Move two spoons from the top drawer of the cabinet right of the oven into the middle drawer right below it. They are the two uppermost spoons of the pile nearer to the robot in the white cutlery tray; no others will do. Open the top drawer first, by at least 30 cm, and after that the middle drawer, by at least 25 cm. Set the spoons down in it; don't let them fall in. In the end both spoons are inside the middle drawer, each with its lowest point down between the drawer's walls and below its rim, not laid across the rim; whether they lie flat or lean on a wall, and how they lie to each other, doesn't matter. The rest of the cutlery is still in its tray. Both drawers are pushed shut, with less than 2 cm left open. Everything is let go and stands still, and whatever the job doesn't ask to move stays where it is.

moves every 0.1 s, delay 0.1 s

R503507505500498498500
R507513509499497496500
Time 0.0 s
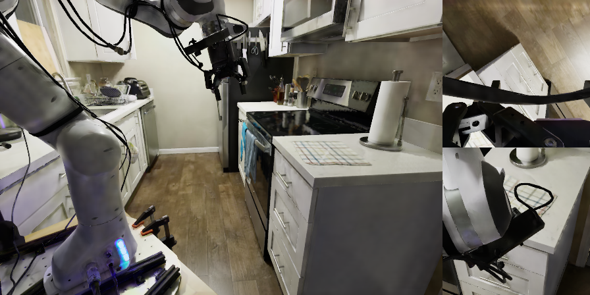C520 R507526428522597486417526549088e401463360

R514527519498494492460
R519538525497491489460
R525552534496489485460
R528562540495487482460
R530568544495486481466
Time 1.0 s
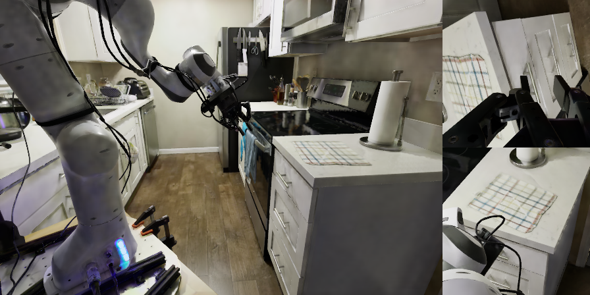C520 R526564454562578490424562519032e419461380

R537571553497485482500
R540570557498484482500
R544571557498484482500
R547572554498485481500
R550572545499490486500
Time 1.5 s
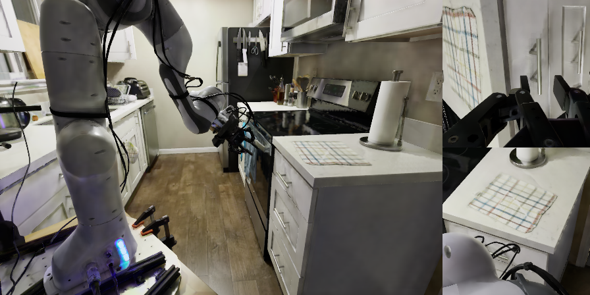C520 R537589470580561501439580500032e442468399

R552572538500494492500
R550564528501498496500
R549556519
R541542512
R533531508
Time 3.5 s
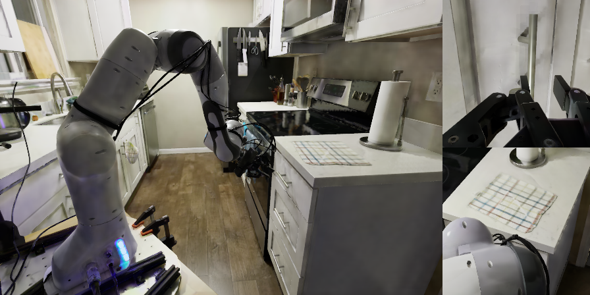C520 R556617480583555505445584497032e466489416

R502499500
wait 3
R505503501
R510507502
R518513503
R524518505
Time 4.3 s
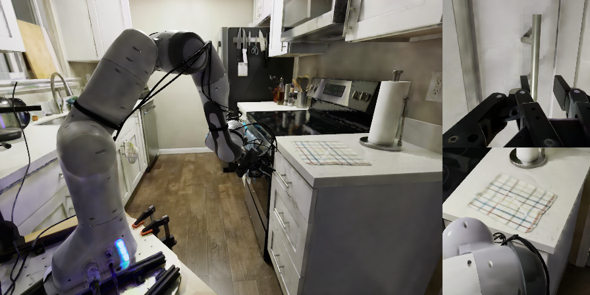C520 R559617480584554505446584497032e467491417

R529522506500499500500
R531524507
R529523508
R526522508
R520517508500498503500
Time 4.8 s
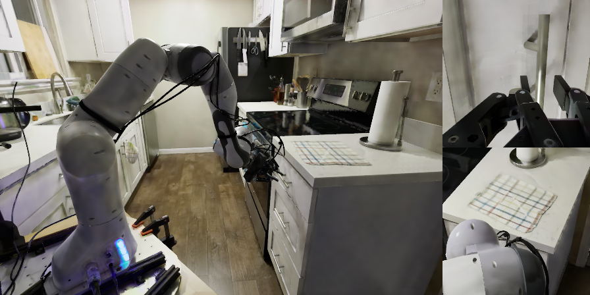C520 R569624481585552504448585498032e472499419

R515513508500497503500
R509508506499497503500
R504505505499497502500
R501503504498498502468
R499503503498498502468
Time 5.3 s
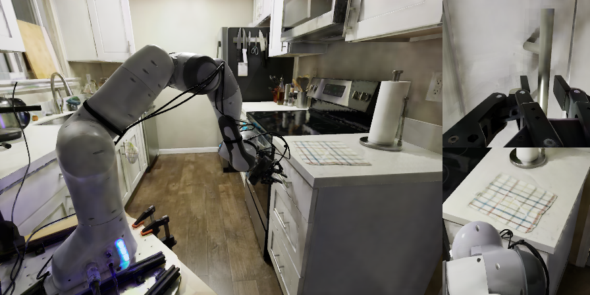C520 R573627482585553505447585498030e475503419

R499502503498498503470
R499502502498498503480
R499501502498498502487
R499501502498498502487
R499501502498498502487
R499501502498498502490
R499501502498498502490
R499501502498498502490
R499501502498498502490
R495501502498498502490
R490501502498498502490
R479501501498498502490
R469501500498498502490
R453501499498498502490
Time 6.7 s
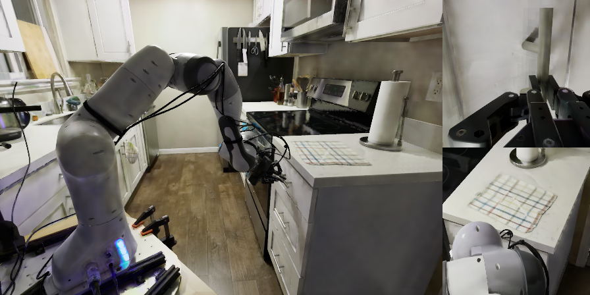C520 R572627482585553505447585498013e474502420

R438501498499498502490
R421501497499498502490
R409501496499498503490
R399501496499498503490
R394501495500498504490
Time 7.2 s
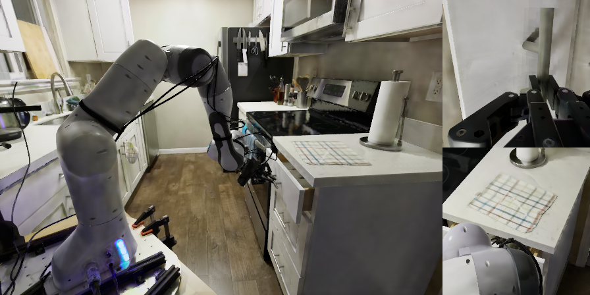C520 R555627481585552505448586497013e468496421

R392501495500499504490
R392501495500499504490
R394500495500499504490
R396500496500499504490
R401500496500499504490
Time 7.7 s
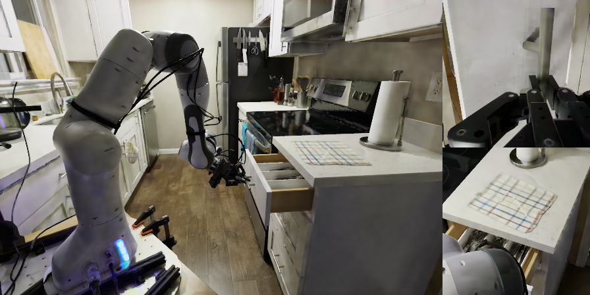C520 R523627479585552505448586497013e457488423

R407500496500499504490
R417500497500499503490
R427500498500499503490
R440500499500499503490
R451500499
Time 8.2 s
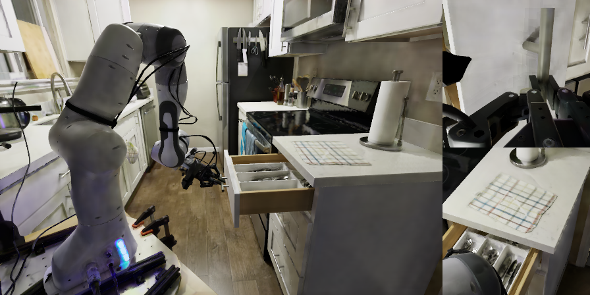C520 R496627477585552506448585497013e447484425

R464500500
R473500501
R482500501
R487500502
R489500502
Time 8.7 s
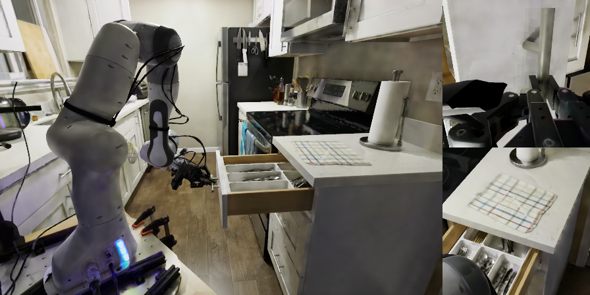C520 R489627476585553506447585496013e444483426

R490500502
R490500502
R490500502
R490500502
R490500502
R490500502500500502521
R490500502500500502521
R490500502500500502521
R492500500499500502513
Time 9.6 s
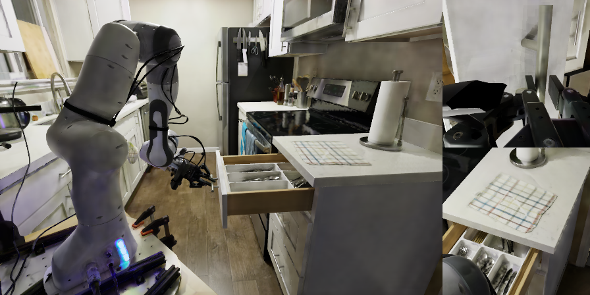C520 R487627477584553507447585496030e444483426

R496500497
R498500496
R499499496
R499499496
R499499496
R499499496
R499499496
R499499496
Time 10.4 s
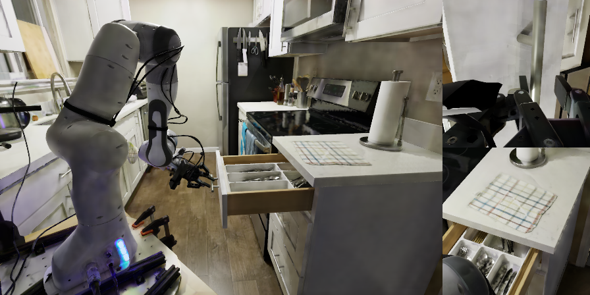C520 R486628477584554507446584497034e443482426

R492493497
R484487497
R483473497501505503500
R484460495504510505500
R493446494507516508500
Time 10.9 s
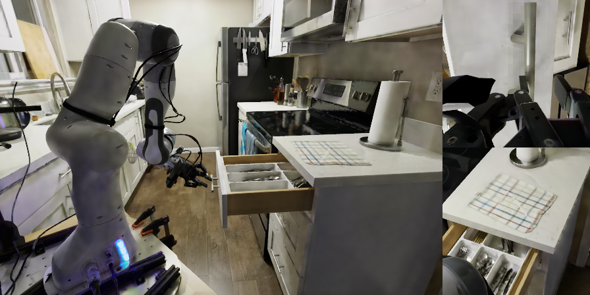C520 R482625477582557503443582502034e441479423

R502437492509521511500
R513436490511524513500
R520439488512525513500
R526450488512525513500
R528462488512526514500
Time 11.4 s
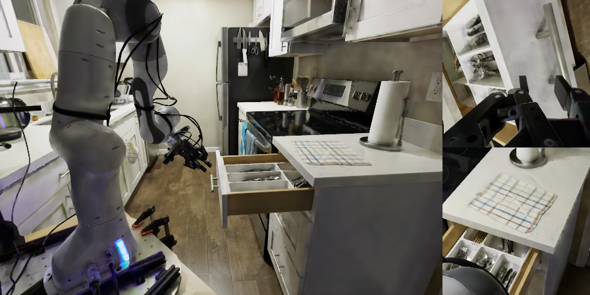C520 R484605477570571488436569533034e434469409

R532475491512526514500
R537484493512526515500
R543492495512527515485
R547498495511527516485
R549501497511527516488
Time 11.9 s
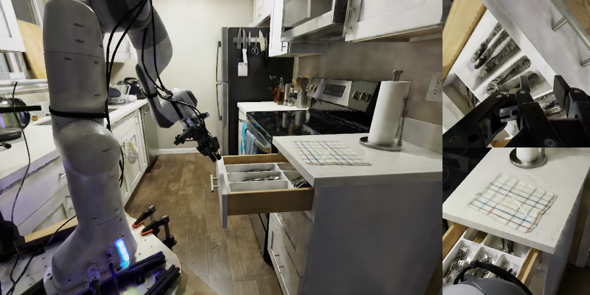C520 R497596475549585480443548566022e434466402

R549505498511526516500
R548508500511526516500
R548510500511527516500
R548510501511527517500
R548510501511527517500
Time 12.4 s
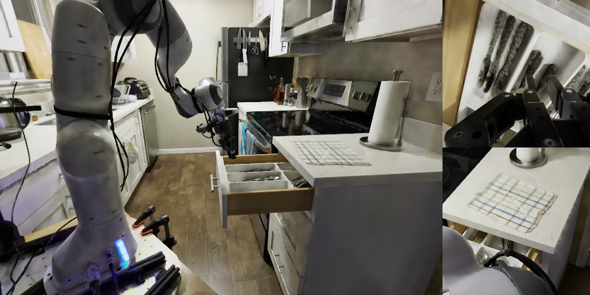C520 R514595475524596483465525590020e443468402

R546514500511526517500
R543517499510526517500
R540529498506519514500
R539538498503512511500
R533550499500506508500
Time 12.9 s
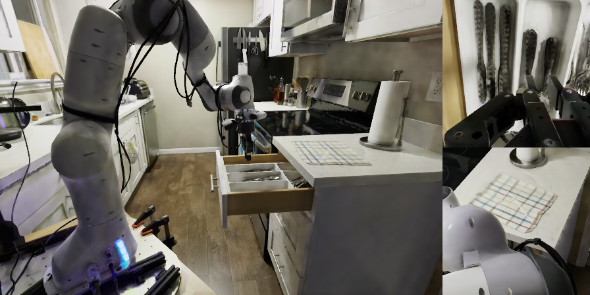C520 R530598476506600494491506599020e455475403

R528557500498502506500
R522552501498500505500
R518545500498499503500
R513531499498499502500
R509519497497498501500
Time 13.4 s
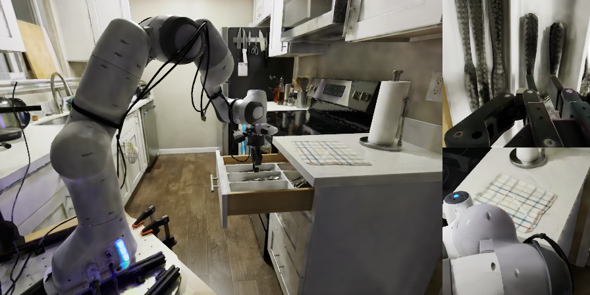C520 R537613477500600496495504600020e466484407

R506511496497498500500
R504507495497498500500
R502507493497498500500
R502508492496498500500
R501509492496498500500
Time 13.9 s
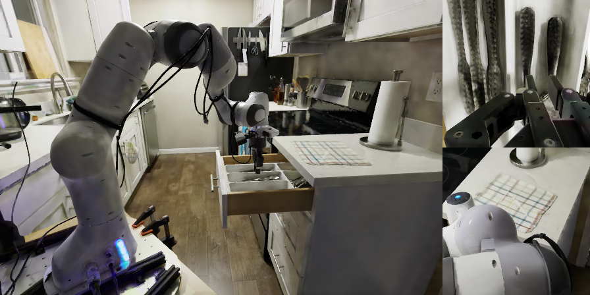C520 R538614478500600496494504600020e467485408

R501509492496498500500
R501509492496498500500
R502509491496498500500
R502509491496498500500
R502508492497498500500
R501507493497498501500
R502506493497498500500
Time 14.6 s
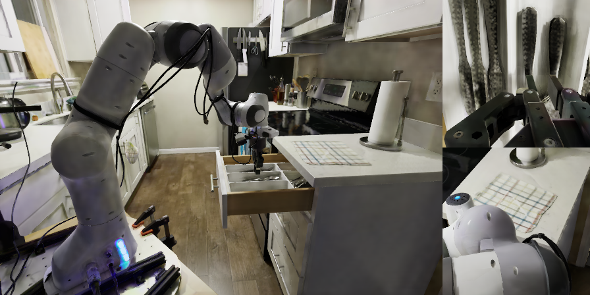C520 R538615478500600495494505600020e467486408

R501506494497498500500
R501506494497498500500
R501506494497498500500
R502506494497498500500
R502506493
R501505494
R501504495
R501503496
R501503496
R501503496
R501503496
R501506496497499501500
R502509497496500501500
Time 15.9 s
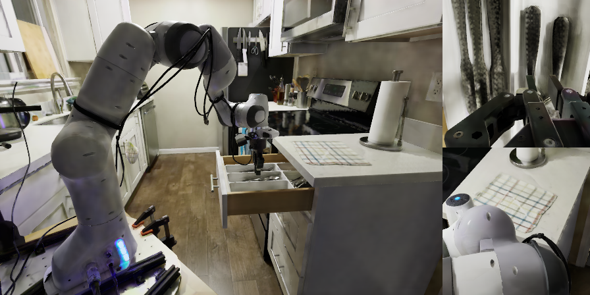C520 R539615476501600494493506600020e468486409

R502511498495500501500
R503511499495501501500
R502511500495501500500
R502510499496502500500
R501509499497502500500
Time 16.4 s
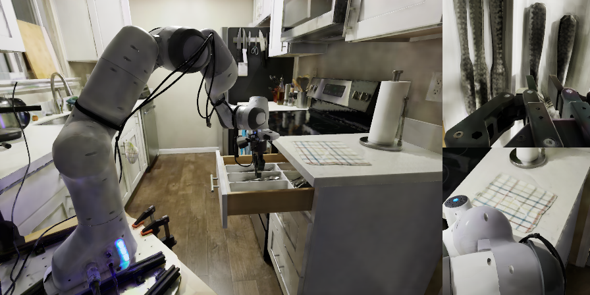C520 R540619476501599490491510599020e469489411

R501509498497503500500
R500509497498503500500
R500508497498503500500
R500509497498503500500
R500509498499503500500
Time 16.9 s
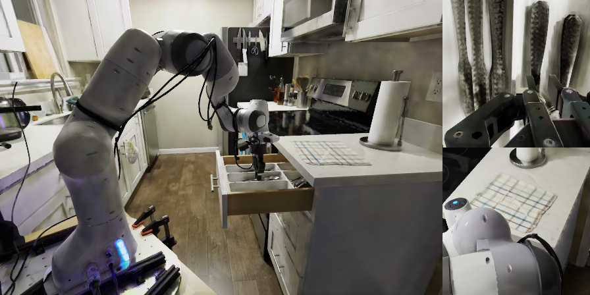C520 R540622476500599489491511599020e470491412

R500508499499503500500
R500508499499503500500
R500509500
R500510500
R501510501
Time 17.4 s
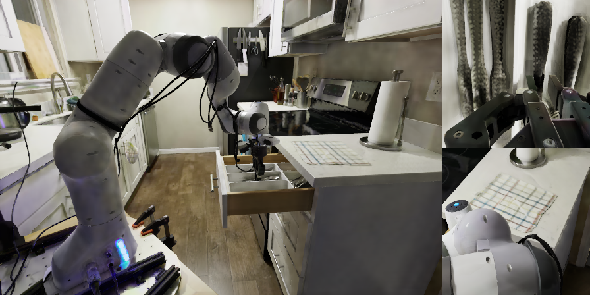C520 R540625475499599488491512599020e471492413

R501508501500503499500
R501505502500503498500
R502503502500503498500
R501502501500503498500
R501502501
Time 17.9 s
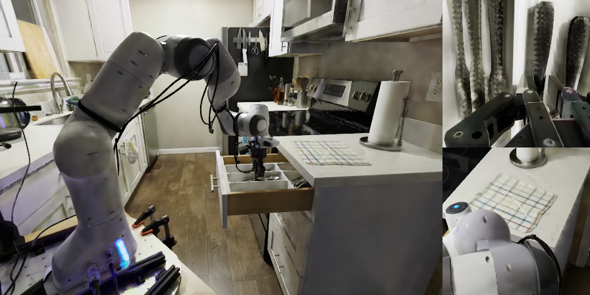C520 R540626475500599487491513599020e472493413

R501502501
R501502501
R501502501
R501502501
hold
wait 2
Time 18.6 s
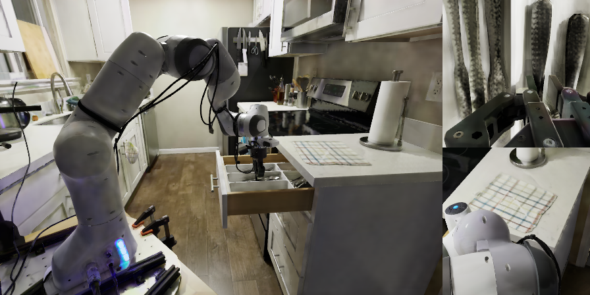C520 R540627476501599487493513599020e472493413

hold
hold
hold
R499499500500499500480
R499499500500499500480
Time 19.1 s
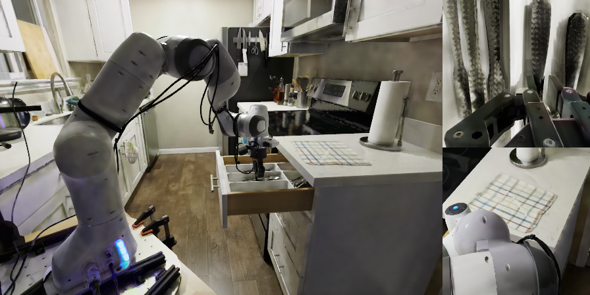C520 R540627476501599488494512599017e472493413

R499499500500499500483
R499499500500500501491
R499499500500500501491
R499499500500500501491
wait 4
R499493500
R499486501
R499476501
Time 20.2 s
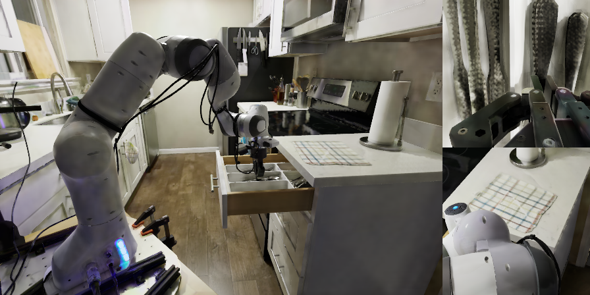C520 R540626476501599488494512599009e471493413

R498466501
R497451498
R496439496
R498433493500492501491
R501432490500485501491
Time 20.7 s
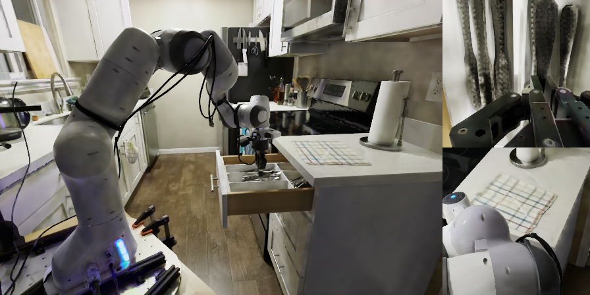C520 R543612476503599487494513599009e468488411

R502441489500476501491
R503450487499470502491
R504458486499466502491
R504462485498463501491
R506464485498462500491
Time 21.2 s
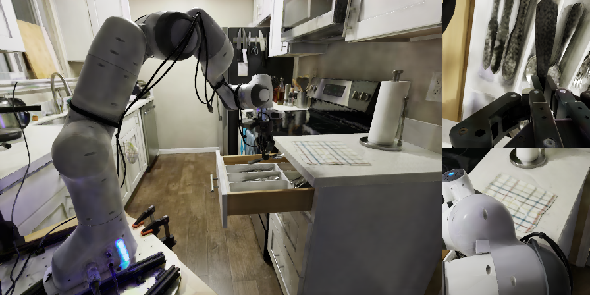C520 R548594474507599489461514591009e463480406

R508465484497462499491
R510467484497461499491
R513470485497461498491
R521472485497461498491
R530474485498461498491
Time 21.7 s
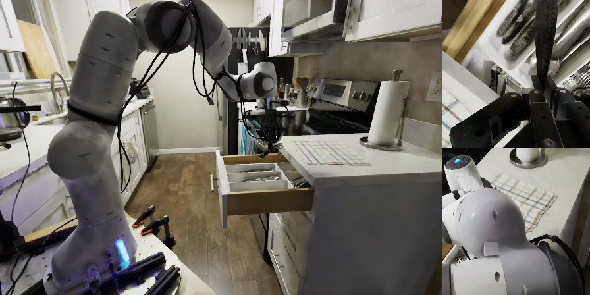C520 R554583471513599491425516564009e461478401

R545480487498461497491
R558485490499461497491
R568493493499461497491
R575500497500461498491
R571506500500465498491
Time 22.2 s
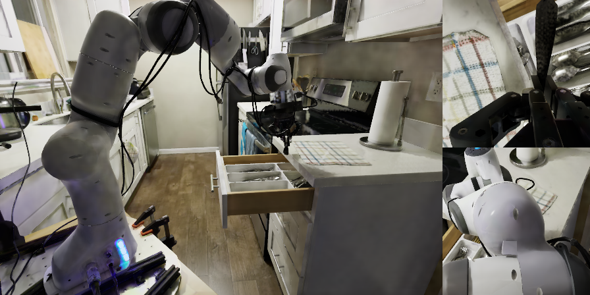C520 R571577465519598495405519523009e466480398

R565508503501469498491
R549515505501478499491
R536519507501486499491
R524520507501492499491
R516518507501495499491
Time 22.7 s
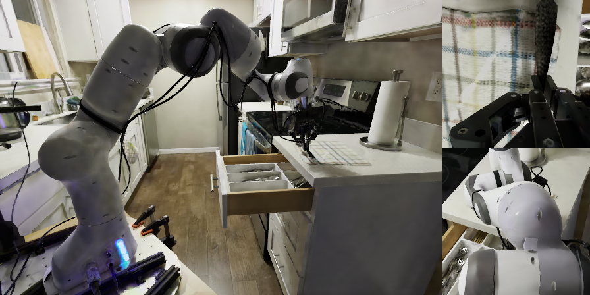C520 R587583464520598500402520499009e477490398

R512514506501496499491
R509510506501497498491
R508505506501497498491
R507501505501497498491
R507499505501498498491
